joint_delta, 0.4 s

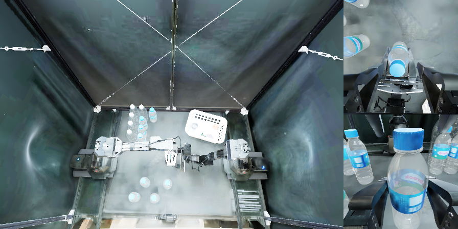R joints -3 21 48 -1 -68 0, 11 16 116, 2 100 -3, 100 -2 1, 48. L joints 3 23 -26 -1 93 -2, 17 9 198, 0 0 -100, 100 6 0, 57. Camera -230 13 1252, 45 -1 -90, 1 -100 2

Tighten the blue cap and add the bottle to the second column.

R500500497502496499480 L500500505500495499501
